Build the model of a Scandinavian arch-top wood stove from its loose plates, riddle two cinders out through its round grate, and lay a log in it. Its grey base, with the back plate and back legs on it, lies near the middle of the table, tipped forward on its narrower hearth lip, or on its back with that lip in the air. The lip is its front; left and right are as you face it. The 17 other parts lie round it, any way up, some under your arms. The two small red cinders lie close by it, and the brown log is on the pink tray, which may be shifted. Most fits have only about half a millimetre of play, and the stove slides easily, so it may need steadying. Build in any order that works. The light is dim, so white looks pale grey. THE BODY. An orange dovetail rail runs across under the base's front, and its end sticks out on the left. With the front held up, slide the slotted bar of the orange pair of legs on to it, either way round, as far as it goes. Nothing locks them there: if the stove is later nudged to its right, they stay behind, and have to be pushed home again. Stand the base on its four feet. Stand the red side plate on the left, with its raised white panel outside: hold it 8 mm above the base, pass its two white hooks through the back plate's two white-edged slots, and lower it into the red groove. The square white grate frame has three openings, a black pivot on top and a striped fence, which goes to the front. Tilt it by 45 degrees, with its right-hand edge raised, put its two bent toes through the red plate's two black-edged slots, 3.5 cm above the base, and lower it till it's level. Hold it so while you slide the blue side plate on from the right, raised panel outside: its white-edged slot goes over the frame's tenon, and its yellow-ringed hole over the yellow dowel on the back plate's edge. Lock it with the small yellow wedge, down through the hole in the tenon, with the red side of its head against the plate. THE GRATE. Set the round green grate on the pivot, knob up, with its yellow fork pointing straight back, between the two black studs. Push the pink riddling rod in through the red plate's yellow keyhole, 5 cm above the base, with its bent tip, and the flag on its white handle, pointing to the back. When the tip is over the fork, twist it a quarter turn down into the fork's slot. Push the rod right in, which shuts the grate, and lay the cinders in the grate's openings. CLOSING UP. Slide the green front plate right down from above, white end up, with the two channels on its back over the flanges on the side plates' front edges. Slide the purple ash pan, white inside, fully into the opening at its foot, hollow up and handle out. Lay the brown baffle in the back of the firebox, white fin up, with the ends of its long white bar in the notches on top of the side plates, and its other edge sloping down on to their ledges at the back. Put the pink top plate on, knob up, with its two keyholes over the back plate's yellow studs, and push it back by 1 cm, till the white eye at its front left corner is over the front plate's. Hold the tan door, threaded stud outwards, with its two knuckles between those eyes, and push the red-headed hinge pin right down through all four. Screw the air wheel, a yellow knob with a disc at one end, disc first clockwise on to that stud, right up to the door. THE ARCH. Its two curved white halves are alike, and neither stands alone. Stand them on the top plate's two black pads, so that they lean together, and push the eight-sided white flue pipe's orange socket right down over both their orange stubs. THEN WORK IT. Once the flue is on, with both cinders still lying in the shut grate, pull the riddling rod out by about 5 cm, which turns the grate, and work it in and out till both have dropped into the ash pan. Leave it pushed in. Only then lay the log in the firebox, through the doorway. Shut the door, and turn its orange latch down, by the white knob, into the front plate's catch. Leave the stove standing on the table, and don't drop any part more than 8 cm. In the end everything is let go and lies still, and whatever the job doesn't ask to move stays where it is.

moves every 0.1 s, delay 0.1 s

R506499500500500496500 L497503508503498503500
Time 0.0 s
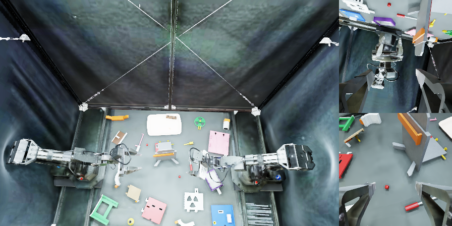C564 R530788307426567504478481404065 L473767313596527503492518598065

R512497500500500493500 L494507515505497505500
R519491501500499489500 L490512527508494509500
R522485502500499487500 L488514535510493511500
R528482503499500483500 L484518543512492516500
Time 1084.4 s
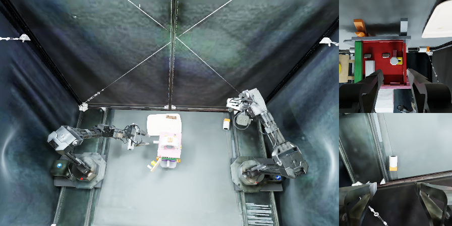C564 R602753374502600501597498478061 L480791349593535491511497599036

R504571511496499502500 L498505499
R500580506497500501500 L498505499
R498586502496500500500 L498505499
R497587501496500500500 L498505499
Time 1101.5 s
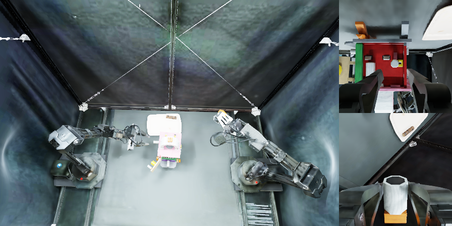C564 R568757364460574554562566457035 L479792349593536491511498599036

R465494486500503525490
R466494485498503525490
R465494485496502526490
R465494485494500525490
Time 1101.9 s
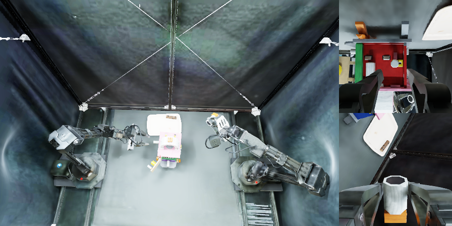C564 R555754359441559556536581453035 L479792349593536491511498599036

R466494485492500525490
R466496485489500524490
R465497485488499523490
R466496485487498522490
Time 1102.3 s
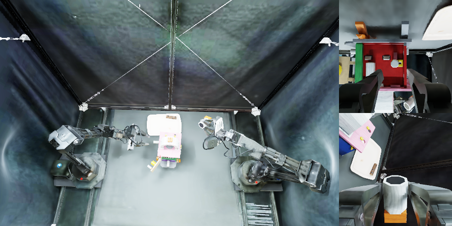C564 R545749354428545552512583445035 L479792349593536491511498599036

R466496484486497521490
R467497485484496521490
R467498485482496520490
R467497485481495520490
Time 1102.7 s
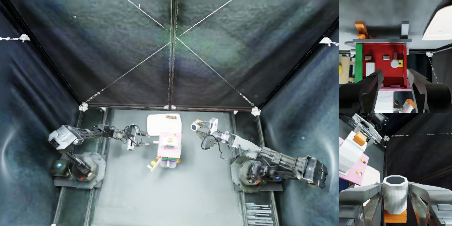C564 R533745349416532544493573432035 L479792349593536491511498599036

R467496485480494519490
R468495486481492517490
R468493485483491516490
R468491487483492516490
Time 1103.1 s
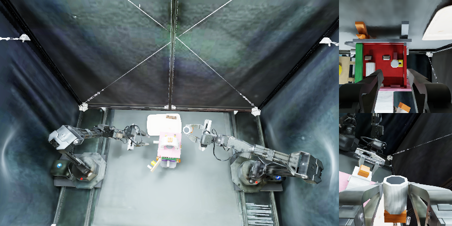C564 R521742343407519531482548414035 L479792349593536491511498599036

R469491488481492516490
R469490487479491515490
R469489486479490515490
R473491487482491512490
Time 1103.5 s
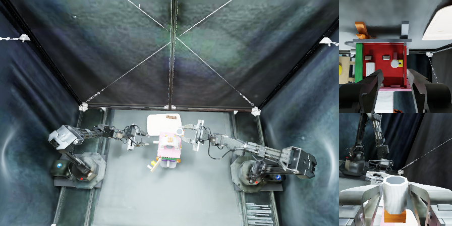C564 R512739339402508519483522404035 L479792349593536491511498599036

R477493488485491510490
R481494491488493507490
R484495492490494506490
R488496494492495505490
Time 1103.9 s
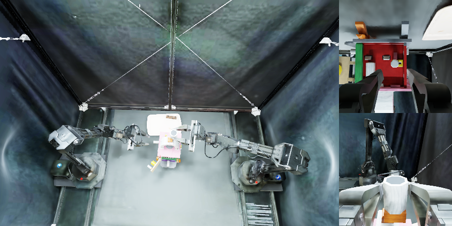C564 R506736336401501510490505401035 L479792349593536491511498599036

R490496495494496504490
R493498497496497503490
R496498499498498502490
R497499499
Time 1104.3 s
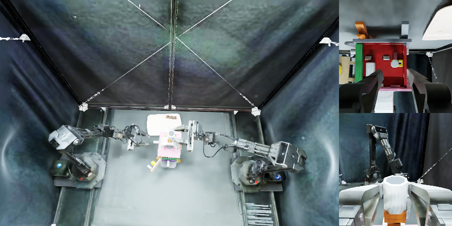C564 R504736334400499507493500400035 L479792349593536491511498599036

R498498500
R498498501
R498498500
R498498500
R498498501
R498499501
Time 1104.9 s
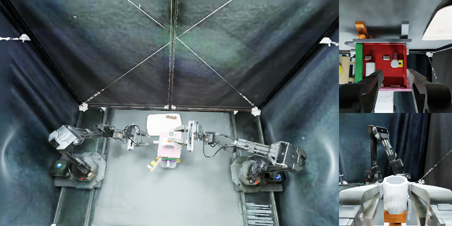C564 R504735334400498506494500400035 L479792349593536491511498599036

R499498501
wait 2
R500505501
R500509501500501499490
R501512501
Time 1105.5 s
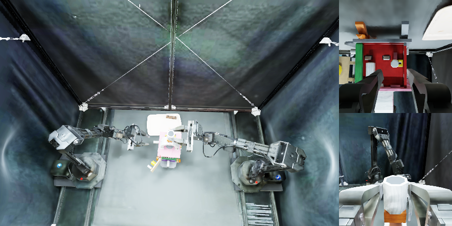C564 R503735335400497506494499400035 L479792349593536491511498599036

R502513500
R501512499
R501514499
R501513498
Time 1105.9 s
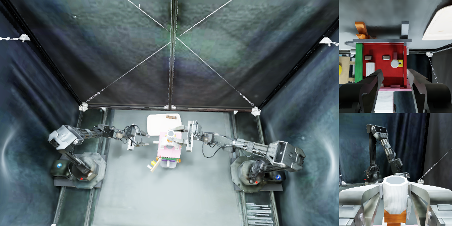C564 R503738335400498507493500400035 L479792349593536491511498599036

R501510498
R501509498
R500505498
R499501499
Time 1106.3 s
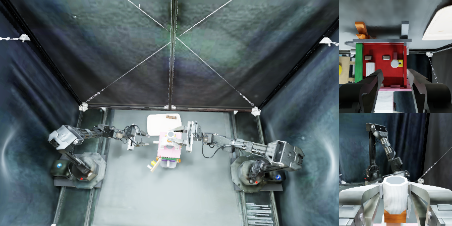C564 R503739335400498507493499400035 L479792349593536491511498599036

R499501498
hold
hold
hold
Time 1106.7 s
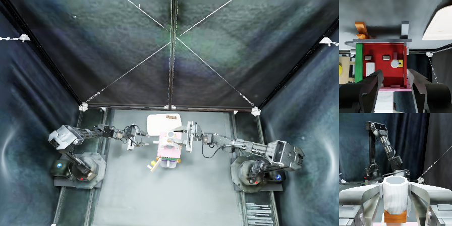C564 R503739335400499507493499400035 L479792349593536491511498599036

hold
hold
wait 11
R501504500
R502509500
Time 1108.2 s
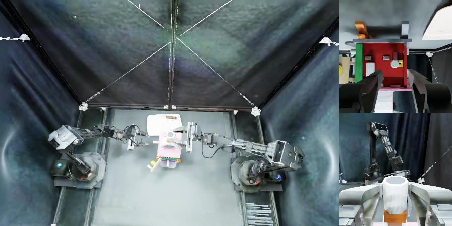C564 R503739335400499507493499400035 L479792349593536491511498599036

R502510499
R501512499
R501513499
R501513500
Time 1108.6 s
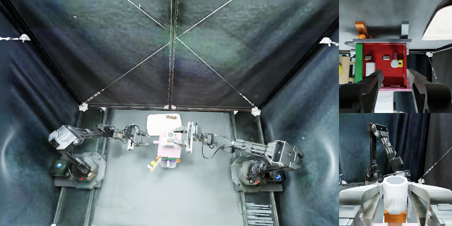C564 R503740335400497507493500400035 L479792349593536491511498599036

R501514499
R501514499
R501514499
R501515500
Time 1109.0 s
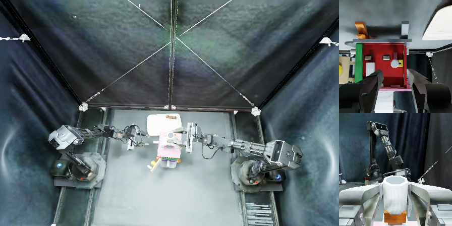C564 R503742334400497507493500400035 L479792349593536491511498599036

R501515500
R501515500
R501513499
R501510499
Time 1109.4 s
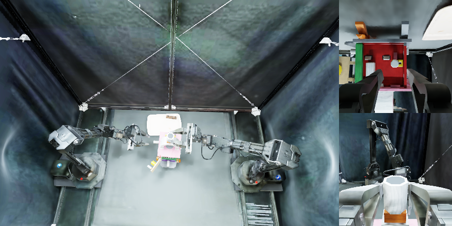C564 R503744334400497507493499400035 L479792349593536491511498599036

R501506500
R500503500500499499490
R500503500
R500503501
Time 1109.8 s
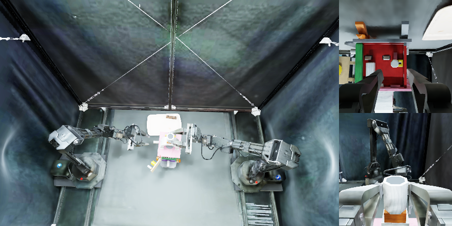C564 R503744334400498506494500400035 L479792349593536491511498599036

R500503502
R500503503
R500503503
R500503503
R500503503
R500503503
R500503503
R500503503
R500503503
R500503503
R500503503
R501501505
R502498508500502500490
R502502507
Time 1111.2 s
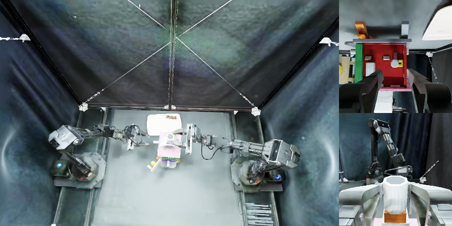C564 R503744334400498506494500400035 L479792349593536491511498599036

R502505506500502499490
R502508503
R503510504
R503510503
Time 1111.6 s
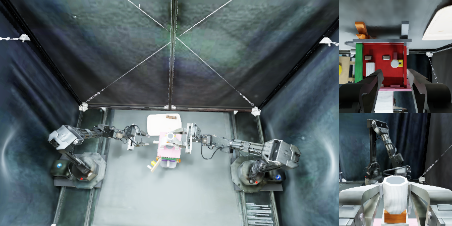C564 R503744334400498507493500400035 L479792349593536491511498599036

R503509503
R501506501
R499504500499500498490
R499504500
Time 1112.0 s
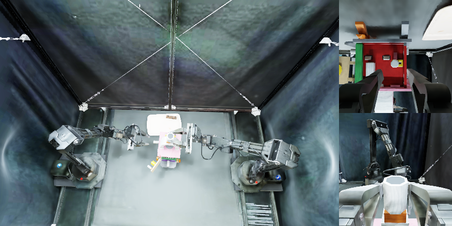C564 R503744334400497507493499400035 L479792349593536491511498599036

R500504500
R500504500
R501504500
R501504500
R501504500
R500503500
R500503500
R501504500
R501503500
R501503500
R501504500
R501503500
R501501500500500500490
R501498499
R501498500501500500524
R501499500501500500524
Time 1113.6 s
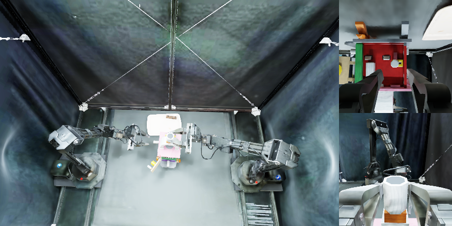C564 R503744335400498507493499400037 L479792349593536491511498599036

R501498499500500500520
hold
R501499499
R501498499
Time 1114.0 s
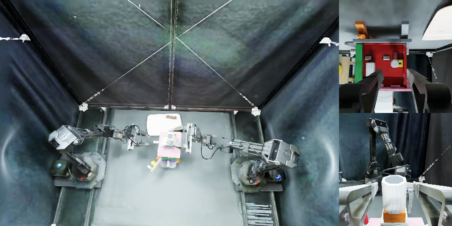C564 R503744335400498507493499400058 L479792349593536491511498599036

R501498499
R501498499
R501497499
R501499499
R500501499
R500501499
hold
R500502499
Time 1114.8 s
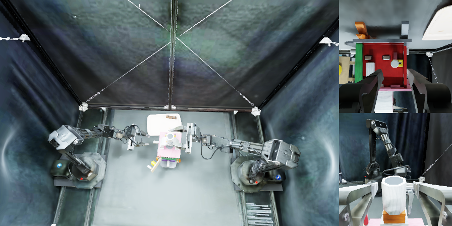C564 R503744335400498507493499400058 L479792349593536491511498599036

R501502500
R500502499
R500502499
R501502499
R501502500
R500502499
R500503499
R500503499
R501503500
R501503500
R500503499
R500503499
R506503499
R512503499
R521502498
R527502499
R533510500500501498500
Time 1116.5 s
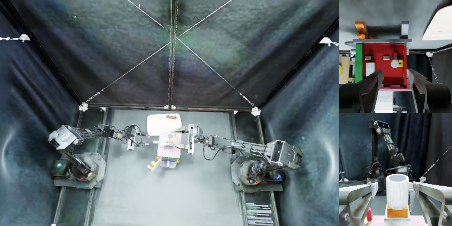C564 R508743333400497506494499400058 L479792349593536491511498599036

R536518498500501497500
R534540492499501493500
R531559488499501490500
R528569486499500489500
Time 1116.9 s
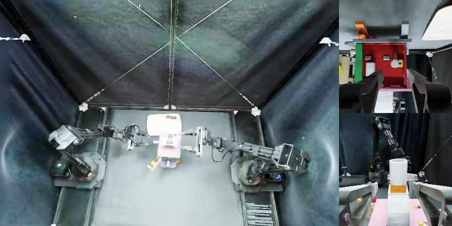C564 R519753330400503506494500400058 L479792349593536491511498599036

R526572486498500488500
R521566489497501491500
R517560490497501493500
R512551491498500495470
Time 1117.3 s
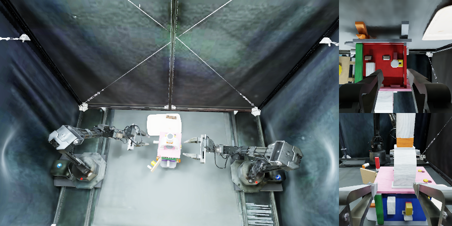C564 R525772327401512507493500400058 L479792349593536491511498599036

R509545494498500497470
R507536496498500498482
R506529496
R506519496
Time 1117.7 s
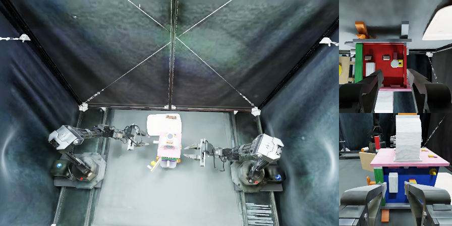C564 R526785326401513507493499400029 L479792349593536491511498599036

R506511496
R506508496
R505508496
R505508496
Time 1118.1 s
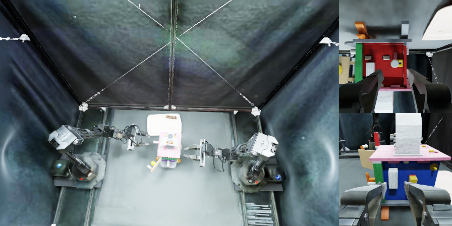C564 R526787326401513507493498400029 L479792349593536491511498599036

R505508496
R506507495
R506507495
R505507496
R505506496
R505507496
R506507495
R506507495
R505506496
R505507495 L510501500
R505507496 L518502499501501499500
R506507495 L517502498
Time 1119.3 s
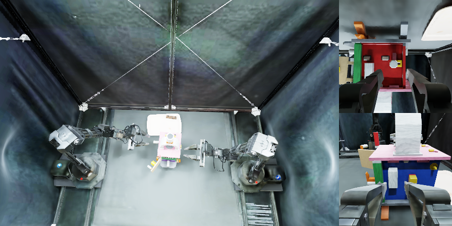C564 R526787326401513507493498400029 L481793350593536491510499600036

R506507495 L516503497
R505507496 L516504499
R505506495 L514503499
R505507495 L512503498
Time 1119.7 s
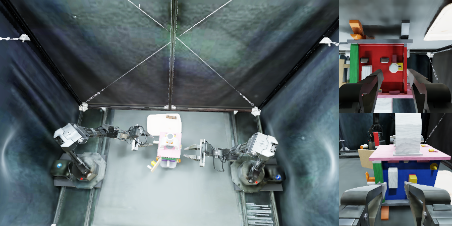C564 R526787326401513507493498400029 L485794349593535491511498599036

R505507496 L512502499
R505507496 L509501499
R506507496 L509500499
R506507495 L510501499
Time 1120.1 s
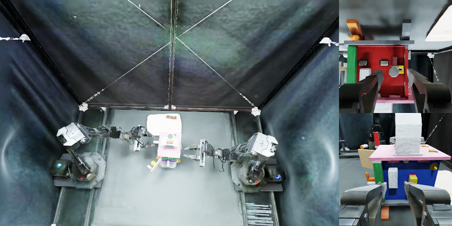C564 R526787326401513507493498400029 L488795349593535491511499599036

R506507496 L510501499
R505507496 L507500499
R505507495 L505499499
R505507496 L502500499
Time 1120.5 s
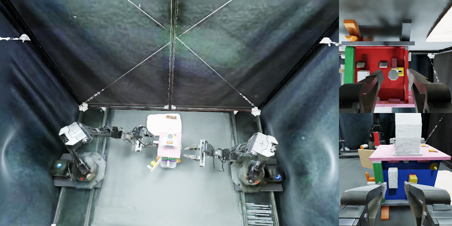C564 R526787326401513507493498400029 L490796349593535491511499599036

R506507496 L499501499500500500500
R506507496
R506507496 L500500498
R506507496 L500500498
R505507496 L500500498
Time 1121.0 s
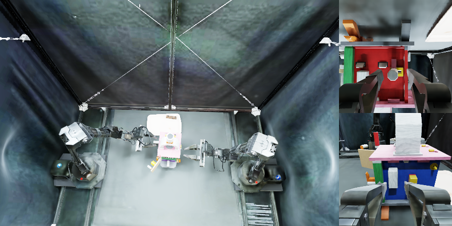C564 R526787326401513507493498400029 L490796349593535491510498599036

R504505496 L499500498
R504505496 L499501497
R504505497 L500500498
R503505497 L500500498
R503505497
R504505496
R503505497
R503505497 L500500498
R503505497
R504505496
R504505497
R503505497
R503504498
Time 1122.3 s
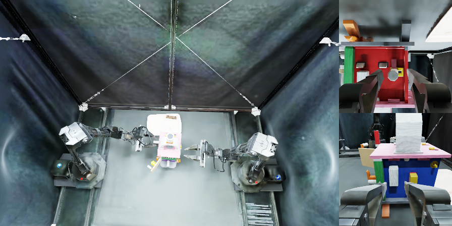C564 R527788326401514507493498400028 L490796348593535491511498599036

R503504498
R502503498
R502503498
R502503498
R502503498
R503503498
R502503498
R502503498
R502503498
R502503498
R502502498
R502502498
R502503498
R494503499
R487503500501500500500
R484502500
R485501501
R487502502
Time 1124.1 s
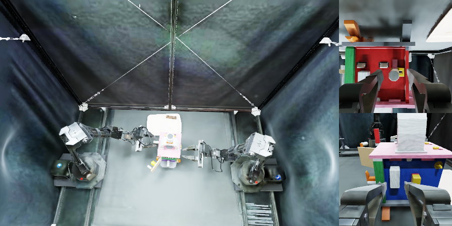C564 R523789326401514507493499400028 L490796348593535491511498599036

R490502500
R491502500
R491502501
R491502501499500500500
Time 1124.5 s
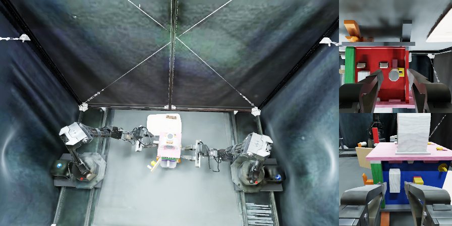C564 R519789326401515507493499400028 L490796348593535491511498599036

R494501500
R497500500
R500501499
R502503498500500499500
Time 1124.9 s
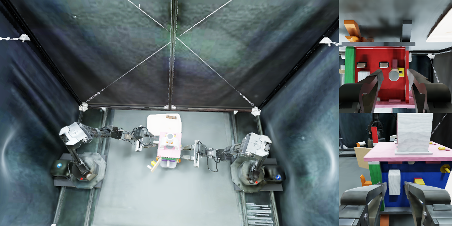C564 R518790326401515507493499400028 L490796348593535491511498599036

R502503498
R502502498
R502502498
R502502498
R502503498
R502502498
R501501499
R502502499
R501501498
R501501499
hold
R501501498
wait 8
R500500500500499500472 L500500500500500500463
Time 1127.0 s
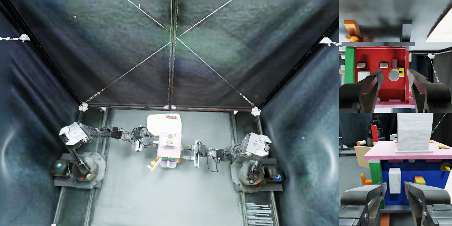C564 R519790326401515507493499400028 L490796348593535491511498599036

R500500500500499500472 L500500499500500500463
R500499501500500500483 L500501499500500500478
R500500500500500500483 L500500500500500500486
R500501501500500500483 L500500500500500500486
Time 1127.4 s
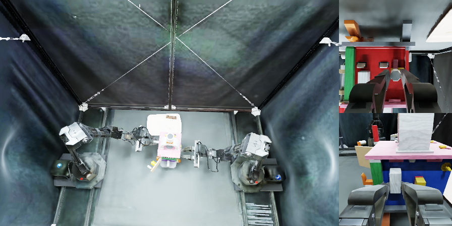C564 R519790326401515507493499400017 L490796348593535491511499599014

L500500500500500500486
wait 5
L502499500
L505497500
L506497500
L506496501
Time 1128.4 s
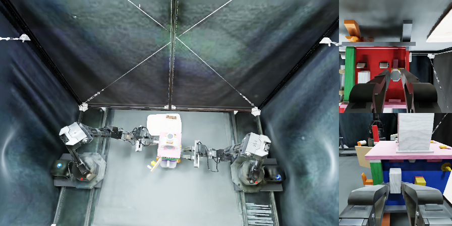C564 R519790326401515507493499400017 L490796348593536491510499599014

L507497501
L506497500
L506496501
L504498501
L502501501
L502499501
L502500501
L502500501
L502500501
L502500501
L502500501
L502499501
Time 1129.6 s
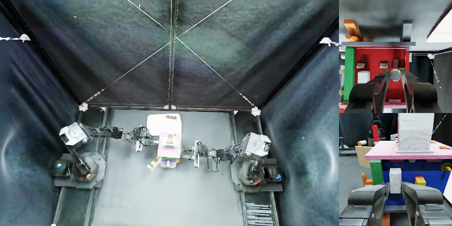C564 R519790326401515506493499400017 L490796348593536491510499599014

L502499501
L502499501
L502499501
L502499501
L502499501
L502499501
hold
L495499501
L488497502
L481497503
L477498502
L476498502501499500490
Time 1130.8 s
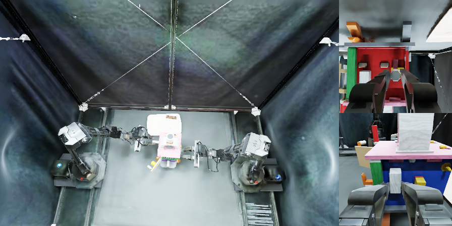C564 R519790326401515506493499400017 L488796349593535490512498599014

L478498502
L482498501
L485498501
L486499501
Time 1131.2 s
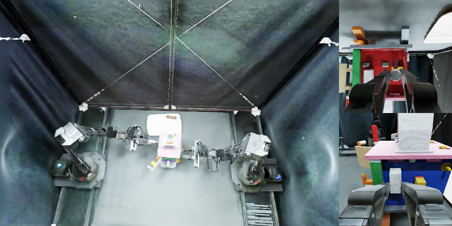C564 R519790326401515506493499400017 L482796349593536490511498599014

L486498501
L487498501
L488498501
L491499501
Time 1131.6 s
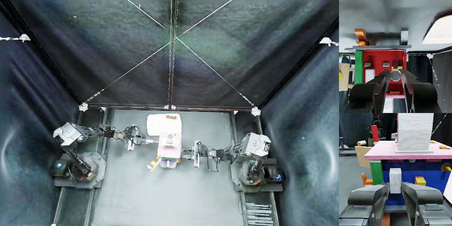C564 R519790326401515506493499400017 L479796349593536490512497599014

L493499500
L495500500
L495501500499499500490
L495501500
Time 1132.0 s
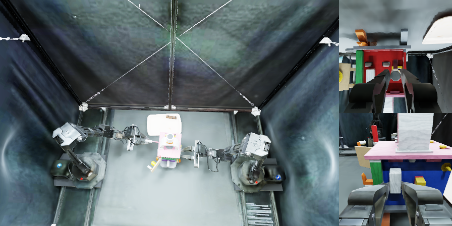C564 R519790326401515506493499400017 L478796350593536490512497599014

L495501500
L495501500
L495501499
L495501500
L495501500
L495501500
L496501500
L495500500
L495501500
L495501500
L496500500
L495501500
L504499500
L512499499500500500490
L518498499
L520499499499499500490
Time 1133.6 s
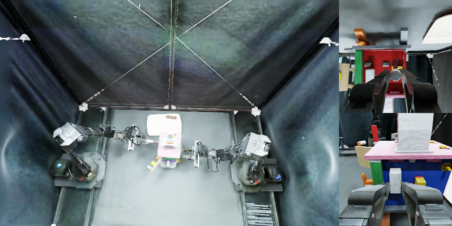C564 R519790326401515506493499400017 L480796349593536490512497599014

L520499498
L520499498
L504499500
L490499501
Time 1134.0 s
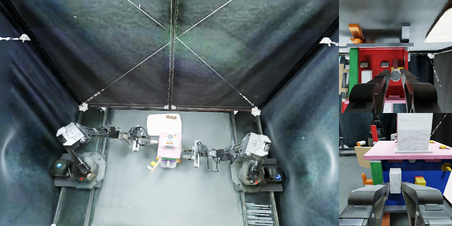C564 R519790326401515506493499400017 L486796349593536490511497599014

L482499502
L478499501
L477500501
L478499501
